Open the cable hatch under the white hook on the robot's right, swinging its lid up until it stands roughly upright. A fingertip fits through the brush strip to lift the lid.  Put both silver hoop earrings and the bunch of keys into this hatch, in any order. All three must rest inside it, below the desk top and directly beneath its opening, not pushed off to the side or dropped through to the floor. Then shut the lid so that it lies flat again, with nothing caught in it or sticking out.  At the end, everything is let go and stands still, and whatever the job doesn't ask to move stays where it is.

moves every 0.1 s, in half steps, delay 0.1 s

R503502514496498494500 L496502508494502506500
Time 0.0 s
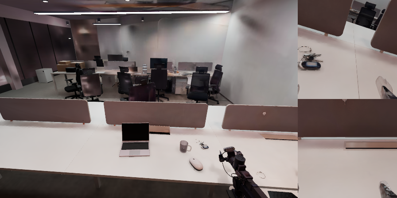C522 R811703466507505600600501493088 L658704478507505600595470495088

R506504528493496488500 L495504516489504513500
R512494559488492473483 L492500533478512529489
R515484587487488459483 L487496547471520544489
R521484613485484447474 L483502557463524554485
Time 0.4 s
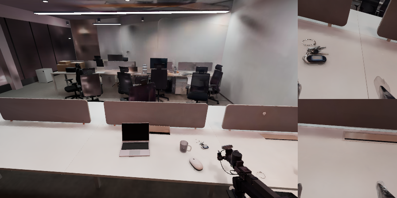C522 R813709476505521598599487498073 L655707483509524597598482495079

R524486625482482439482 L484510561458526561489
R526496627478480437474 L480522561452526563485
R528506625474480437482 L476530560450526563490
R525520621470480438477 L475534558450526563486
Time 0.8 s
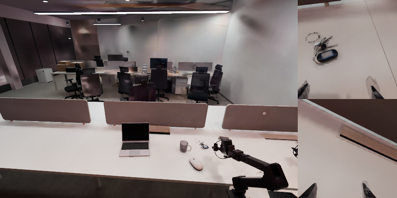C522 R818710501503536593587453516040 L650710496509556582597515480060

R527530619468482440485 L473536556450524561489
R527536617469476446492 L473540556449538549494
R527540615469468452500 L473542554448550535500
R525544613467464454500 L477546551447558525500
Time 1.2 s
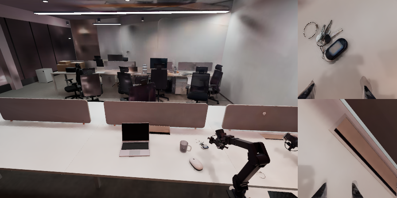C522 R823717525504553585562432540025 L644716509503581558581532451050

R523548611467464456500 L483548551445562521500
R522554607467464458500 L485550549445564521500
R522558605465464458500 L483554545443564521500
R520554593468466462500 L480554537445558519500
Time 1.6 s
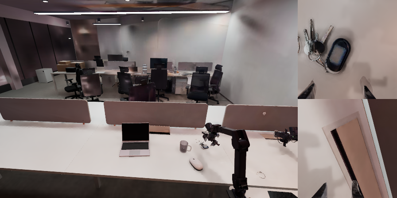C522 R828727549502568573531430565025 L639726523506596526552519417050

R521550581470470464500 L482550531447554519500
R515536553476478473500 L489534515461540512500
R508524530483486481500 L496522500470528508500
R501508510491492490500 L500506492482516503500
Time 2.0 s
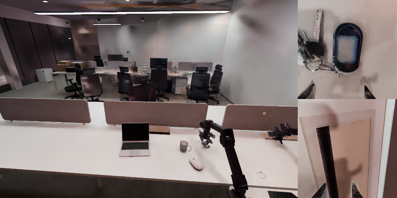C522 R833736562505578563509437577025 L636734530501600501527501404050

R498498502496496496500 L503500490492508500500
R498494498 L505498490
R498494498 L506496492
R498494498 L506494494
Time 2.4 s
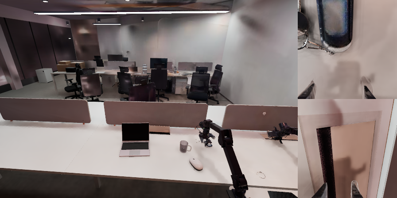C522 R832736562505579561507438578025 L636735529500600498525498403050

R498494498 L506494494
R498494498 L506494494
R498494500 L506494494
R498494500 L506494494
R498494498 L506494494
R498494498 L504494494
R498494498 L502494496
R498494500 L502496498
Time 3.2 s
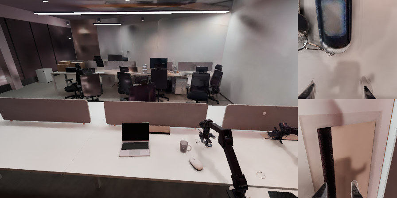C522 R832737562505579561507439579025 L636734529500600498524498403050

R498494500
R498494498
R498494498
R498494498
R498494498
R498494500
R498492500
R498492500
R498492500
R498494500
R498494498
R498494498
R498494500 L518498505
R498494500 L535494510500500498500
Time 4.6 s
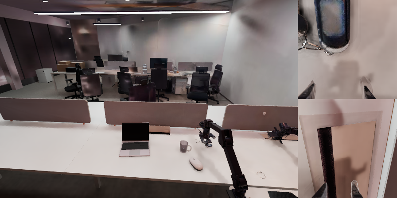C522 R832737562505579561507439579025 L637734529500600498524498403050

R498494500 L569490520500502494500
R498494498 L594494526498500492500
R498494498 L583502519496498492500
R498494500 L561504510496498494500
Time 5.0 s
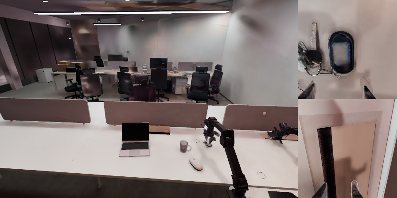C522 R832737562505579561507439579025 L653730534504600500520499402050

R498492500 L520506503496496498500
R498492500 L502510498
R498492500 L498512496
R498492500 L496512498
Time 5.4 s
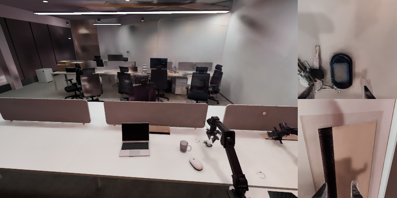C522 R832737562505579561507439579025 L656729535505600499521498402050

R498492500 L496510500
R498492500 L496510500
R498492500 L496510498
R500492500 L496512498
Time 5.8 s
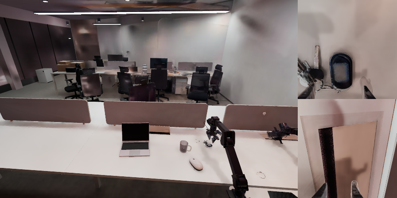C522 R832737562505579561507439579025 L656729535505600499521498402050

R500494500 L496512498
R500496500 L496510500
R500494500 L496508500
R500494500 L496510500
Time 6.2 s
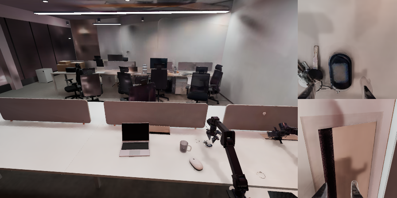C522 R832737562505579561507439579025 L656729535505600499521498402050

R500494500 L496510498
R500494500 L496510498
R500494500 L496510500
R500494500 L496510500
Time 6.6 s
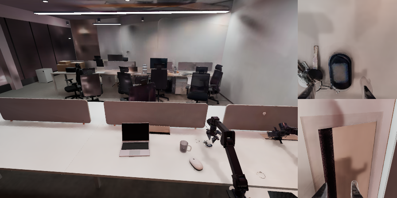C522 R832737562505579561507439579025 L656729534505600498521497402050

R500494500 L496510500
R500496500 L496510500
R500496500 L496510500
R500496500 L496512498
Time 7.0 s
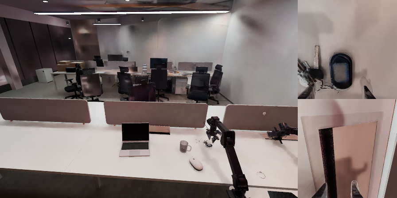C522 R832737562505579561507439579025 L656729535505600499521498402050

R500496500 L496512498
R500496500 L496510500
R500496500 L496508500
R500496502 L496510498
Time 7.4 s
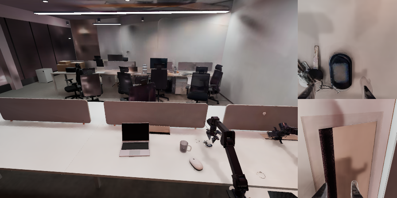C522 R832736562505579561507439579025 L656729535505600499521498402050

L496510498
L496510500
L496508500
L496508500
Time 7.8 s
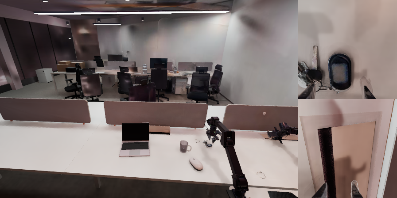C522 R832736562505579561507439579025 L656730534505600498521497402050

L496508500
L496508500
L496506500
L496512500
L496518500
L496518502
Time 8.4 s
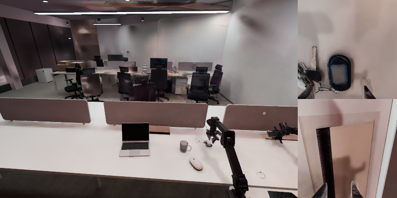C522 R832736562505579561507439579025 L656732534505600497521496402050

L496514504
L496514502
L496516502
L496512502
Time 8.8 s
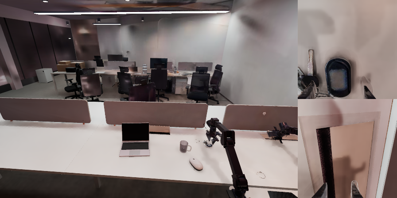C522 R832736562505579561507439579025 L656734534505600497521496402050

L496512502
L496514502502500500500
L496518502
L496514502
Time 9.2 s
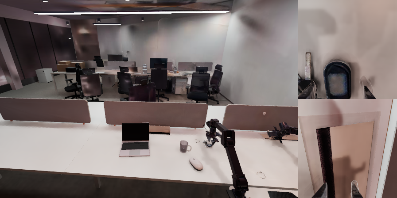C522 R832736562505579561507439579025 L656736534505600497521496402050

L496512504
L496514502
L498514502
L498516502
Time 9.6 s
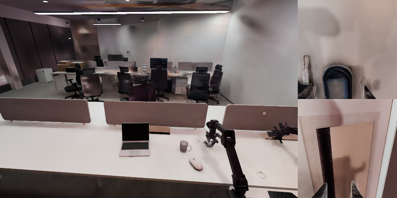C522 R832736562505579561507439579025 L656739534505600498522497402050

L496518502
L496518500
L496516500
L496516502
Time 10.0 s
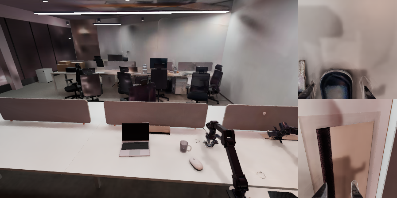C522 R832736562505579561507439579025 L656742534505600498522497402050

L498514502
L498516502
L496518500
L496516500
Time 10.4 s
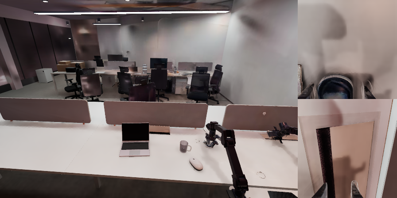C522 R832736562505579561507439579025 L656743534505600498522497402050

L496520500
L500500500
hold
L498504498
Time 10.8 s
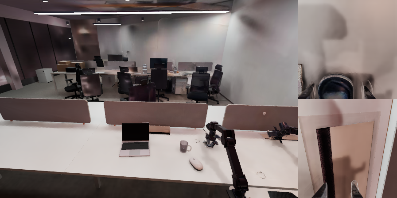C522 R832736562505579561507439579025 L656742534505600499522498402050

L498510498
L498510498
L498508498
L498506498496498500500
L498506498496498500473
L498510496496498500473
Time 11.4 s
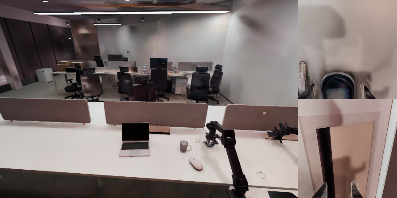C522 R832736562505579561507439579025 L656741535505600499522498402038

L498512496496498500486
L498512496496500500489
L498512496496500500489
L498512496496498500489
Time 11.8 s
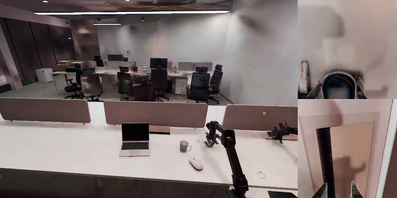C522 R832736562505579561507439579025 L656741535505600499522498402035

R502506504 L498500498
R502514508 L498490498
R503522510498498500500 L504466496
R503526510 L508450492
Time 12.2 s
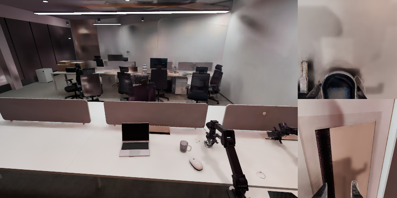C522 R832738563505579561507439579025 L656738535505600498522497402035

R500528506 L543454475498496500490
R500528504 L572464460496492500490
R500526506 L605476452496490502490
R500530504 L619484449500488502490
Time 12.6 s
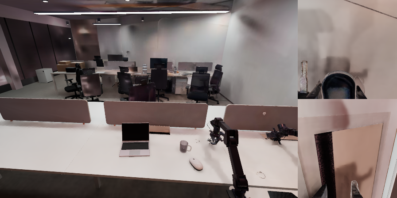C522 R833742565505578562506438578025 L669729528505600496524495403035

R500532506 L621494447500486502490
R500532506494500500500 L619496451500484502490
R498528504492500502500 L617498451502482502490
R498522504490500503500 L615500447502482504490
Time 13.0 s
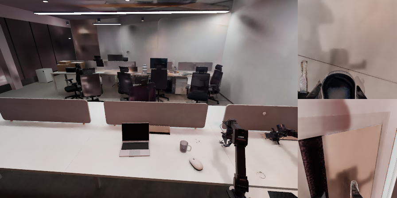C522 R833744568505577563506436577024 L694728517505600496529495404035

R498516504494500500500 L617502447502482502490
R499508510 L619506449502482502490
R501494516506500500500 L619508449502480502490
R501482518514500499500 L619512449502480502490
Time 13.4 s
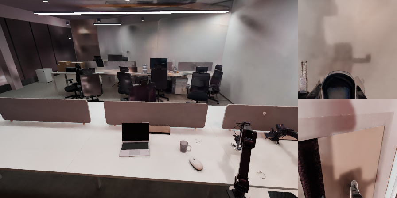C522 R833744569505580560506439579025 L718727506505600498536496407035

R500464526520500499506 L596530458502484502490
R502446532524500499506 L572544470502486504490
R502432536528498498509 L537556490502488504490
R500418540532498498506 L512564501502492504490
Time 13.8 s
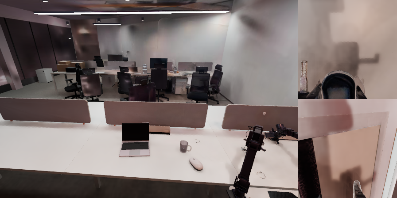C522 R833743570505577563506437577033 L734733498504600498542496409035

R503408550538498498500 L498554508
R504398560544498497500 L497542510
R504400572552498497500 L498528508
R502416568550500497500 L496520506
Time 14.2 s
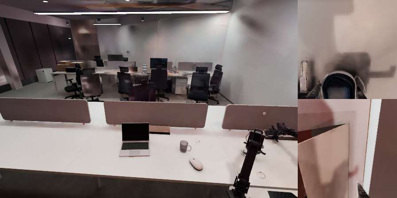C522 R834733578506564576505423564037 L734740498504600499543497410035

R501448552540500498500 L496516506
R501466542532500498500 L496512504
R500476528524498499500 L494512504500498502515
R499480520516498499500 L494510504500498502515
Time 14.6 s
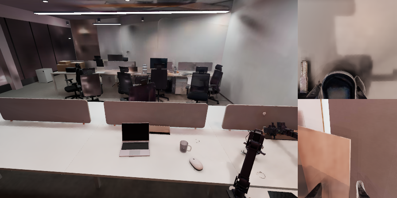C522 R835728585507550586504413550037 L734741498504600499543497410038

R498480504508502506500 L496510504500498502511
R497480488503504510500 L496510504
R496472464493512522500 L496510504
R493462446486518531500 L496510504
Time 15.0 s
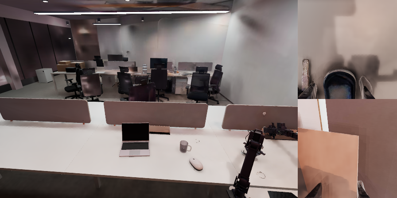C522 R834728582507552585510415551037 L734741498504600499543497410049

R494460436482522535500 L496510504
R496466434482522535500 L498508502
R497478450486518529500 L498504502
R498486464491512521500
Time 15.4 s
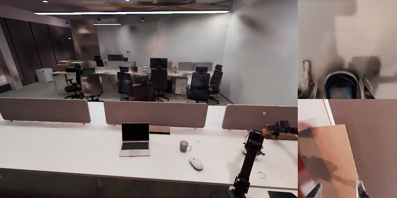C522 R833722572507562578533425557037 L734742498504600499544497410049

R499490482495506512500
R498490494500502506500
R500486498
R500488500
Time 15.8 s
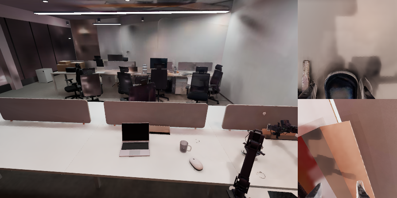C522 R832724569506566575538429559037 L734742499504600499544497410049

R500482502
R500478504
R500480502
R500480502
R500480502
R500482502
R500482504
R500482504
R500480502
R500482502
R500482504
R500482504
R500482502
R500482502
R500482504
R500482502
R500482502
R500482504
R500482504
R500482502
R500482502
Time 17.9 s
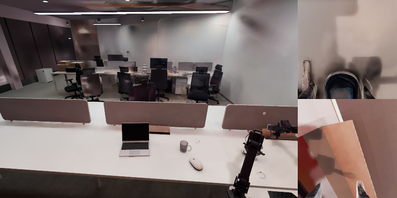C522 R832723569506566575538429559037 L734742499503600499544498410049

R500482502
R490482495500504506500 L500488500
R479482487499510512500 L500476500
R458484468491524525500 L496450500
R433486454486534535500 L490428501
R412490441479542545505 L453434519502490500495
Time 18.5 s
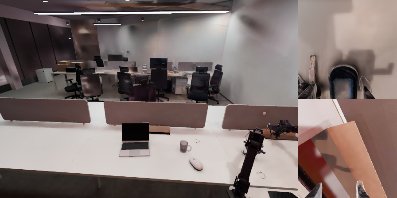C522 R826722564507571570554438557037 L734735499504600499544498410049

R408492433477548551505 L416450533502478498495
R409496427475552554506 L385470553504470494489
R409498425473554554500 L373484560506466492491
R409498425473554554505 L374488564507466490488
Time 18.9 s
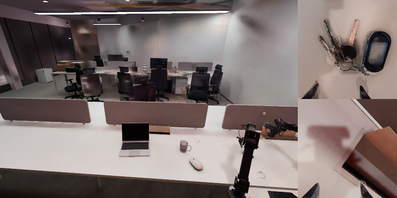C522 R807721551502583556584468543044 L713729508505600502561498421038

R407500425473554554500 L376488564507468490492
R407502427473554554505 L372490566507470490489
R405502428473554554500 L366494566507470490492
R401504426474560542500 L372496564510470491494
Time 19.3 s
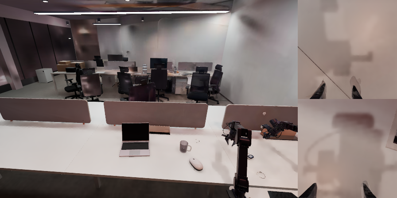C522 R789722538492591542599502514049 L687728521509599507578497437024

R399504424474566530500 L379498561512470493500
R397506422473570518500 L387502561512470493500
R403510422471574510500 L387506561512470493500
R409512423470576506500 L381508561512470493500
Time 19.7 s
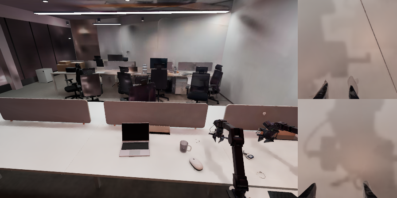C522 R768723523495596529595514472050 L662729532509598516590499456022

R409520421470578506500 L378506563512468493500
R411526417468578504500 L385506561512470495500
R411524419468578504500 L393508557510472495500
R419522425470572502500 L428506538506480496500
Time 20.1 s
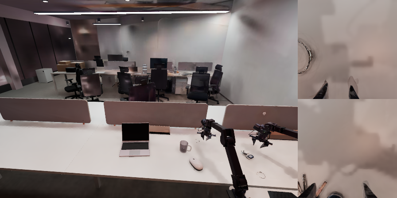C522 R748727509501599512572508431050 L637731544506597525597500476022

R426520428472566504500 L455504523504488496500
R449514445478548501500 L487498511502496496500
R470508462484534501500 L500496506
R493504478490520499500 L504496502
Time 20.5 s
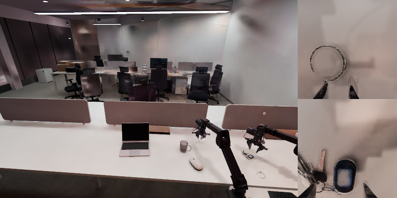C522 R735729499501600499548499412050 L631732547506596527598499481022

R503502490496510498500 L504498502
R504502494 L504498500
R504500496 L504498500
R502496498 L504498502
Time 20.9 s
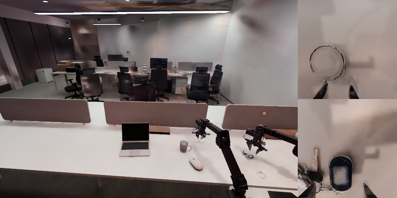C522 R736730499502600497544497410050 L631732547506596526598499481022

R502496498 L504496502
R502496498 L504496502
R504496498 L504496502
R504496496 L504494504
R502496496 L504494504
R502494498 L504494504
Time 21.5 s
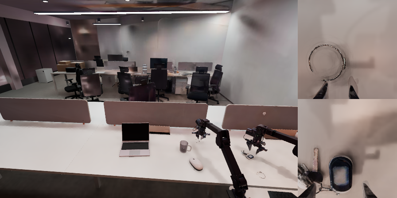C522 R736731499502600497544497410050 L631732547506596526598499481022

R502494498 L504496502
R504496496 L504496502
R504498496 L504496502
R504498496 L504496502
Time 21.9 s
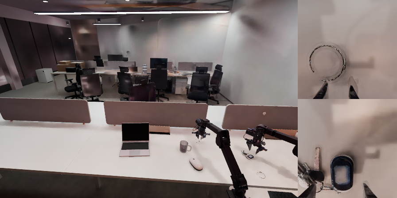C522 R735730499502600498544498410050 L631732547506596526598499481022

R504498496 L504496502
R504498494 L504498502
R504498496 L502498500
R504496496
R504494496
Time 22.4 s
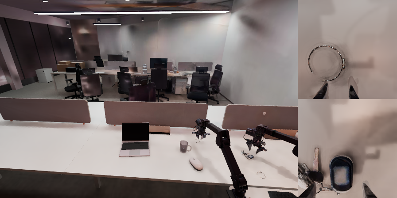C522 R735730499502600498544497410050 L632732547507596526598498481022

R504496496 L502494502
R504496496 L502494502
R504496496 L500494502
R504496496 L500494502
R504496496 L500496502
R502504496496502504500 L502502506
R500508496493504512500 L502508508
R494524498488510531500 L505524516
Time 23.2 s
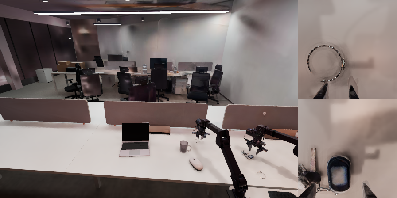C522 R736732497500600495543495410050 L632733547507596527598498481022

R490534499483516545500 L509540521
R488534505490512535500 L509542519
R488528507497506520500 L505532516
R488520503502500508500 L501522514
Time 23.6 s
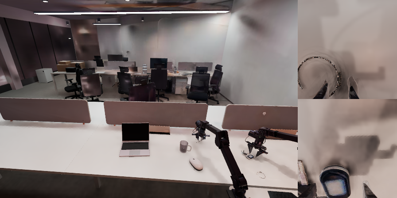C522 R736738497481597487536495407050 L633739550507596526598498481022

R490516501 L501522512
R494510502 L500518508
R496506502 L502514504
R498502500500500502475 L500508502500500500478
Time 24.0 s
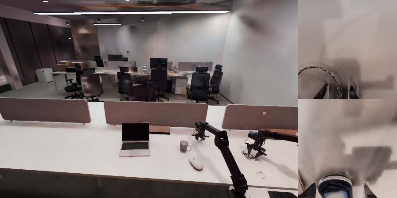C522 R735742497479597488536496407050 L633743551507596527598498481022

R500500500500500502475 L500504502500500500478
R500498500500500502486 L502504500500500500491
R500498500500500502490 L502504500
R498498498500500502490 L502506500
